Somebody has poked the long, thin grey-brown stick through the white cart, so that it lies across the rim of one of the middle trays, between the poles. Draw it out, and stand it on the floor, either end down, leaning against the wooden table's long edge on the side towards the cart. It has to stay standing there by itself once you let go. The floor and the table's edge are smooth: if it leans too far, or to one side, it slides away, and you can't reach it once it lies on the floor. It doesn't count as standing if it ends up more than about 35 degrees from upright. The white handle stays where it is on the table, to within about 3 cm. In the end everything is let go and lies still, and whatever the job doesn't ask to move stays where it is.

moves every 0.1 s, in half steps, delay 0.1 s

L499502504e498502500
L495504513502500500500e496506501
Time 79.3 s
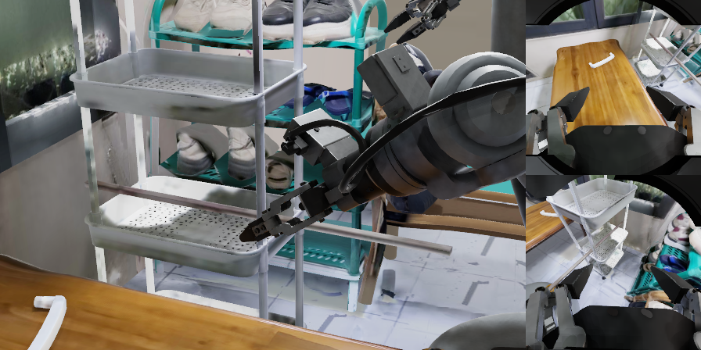C523 R563595663420560493491499600099e693544610 L500597452441560554566498575099e634541415

L489508526506500501500e492514500
L483510541510500502500e485520500
L478514556512500503500e480524499
L475516568514500501500e473530499
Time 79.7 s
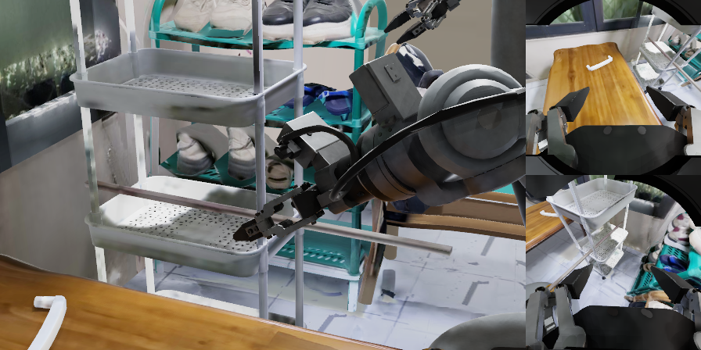C523 R563595663420560493491499600099e693544610 L498599458440556557566495575099e632543416

L473516582516502502500e469536500
L471516592518502502500e465538501
L470516602518502502500e460540502
L474518613518502501500e456542503
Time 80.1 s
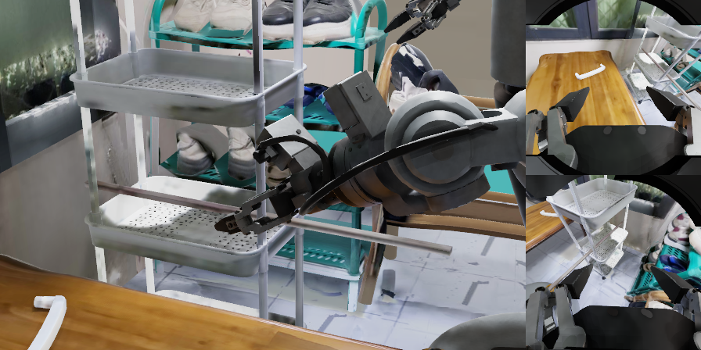C523 R563595663420560493491499600099e693544610 L491603477439548564566486574099e624551416

L475514622519502499500e450542504
L482510629519504499500e445542505
L486508637519504499500e441540506
L493506641517506498500e436538507
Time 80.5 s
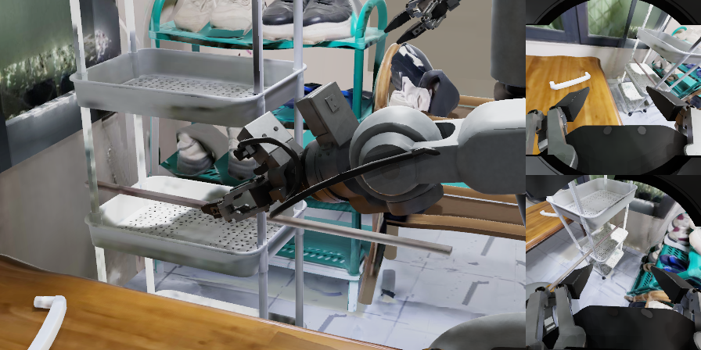C523 R563595663420560493491499600099e693544610 L487606502440539570567476570099e613559417

L502506641516508496500e432536508
L510506639514508495500e428532509
L520510633510508494500e426528508
L530514627506508491500e424522508
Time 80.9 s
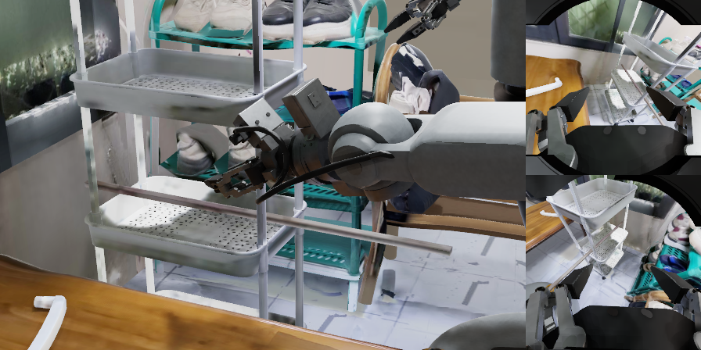C523 R563595663420560493491499600099e693544610 L489608530445534576569467565099e599566419

L538516621504510493500e421518509
L546518613500510492500e421514509
L552526598496510491500e421508509
L557530585494510492500e423502510
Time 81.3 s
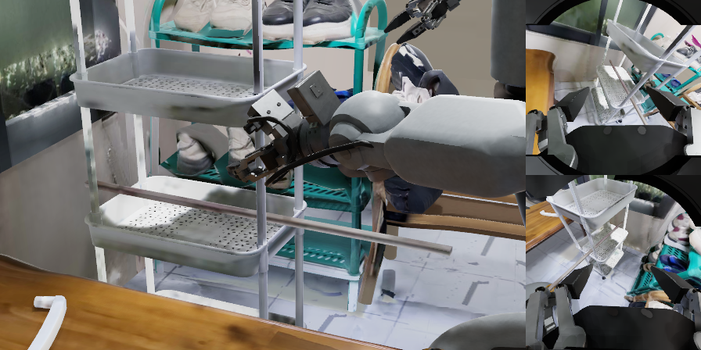C523 R563595663420560493491499600099e693544610 L497612552452538579570462561099e584569420

L559534569491510494500e426498508
L560540554489510495500e428494509
L558546539485508494500e430490507
L556552522483508496500e434486508
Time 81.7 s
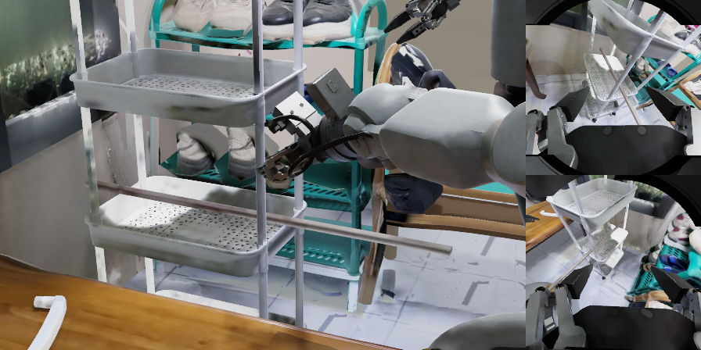C523 R563595663420560493491499600099e693544610 L508619563458545579571463559099e571569422

L551552509482508498500e439482505
L547554495480506497500e445482505
L541554484480504499500e449480506
L537550476480504499500e453478505
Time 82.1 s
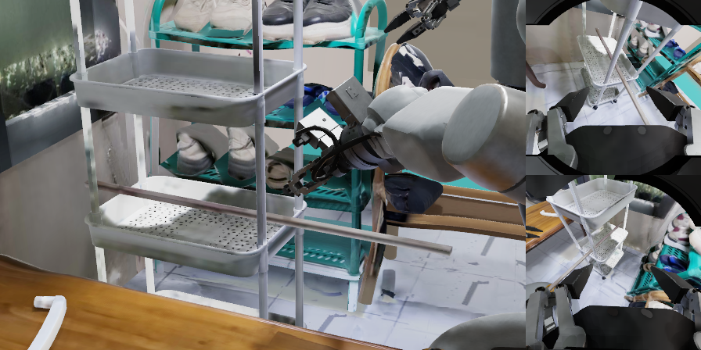C523 R563595663420560493491499600099e693544610 L519631564462557573573470561099e558565424

L532546473482504499500e458480504
L524540471483502502500e464480503
L520538468484502500500e468482502
L516532469485502500500e475484502
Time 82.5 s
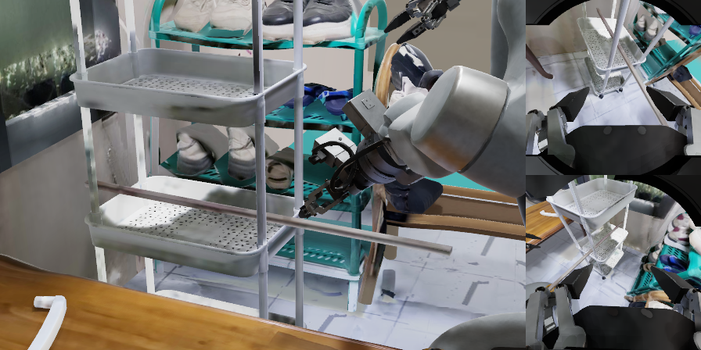C523 R563595663420560493491499600099e693544610 L525640558464566566574478563099e551562424

L507524473489500501500e479486501
L507518479492500500500e485490500
L501510486e492494500
L500504494e496496499
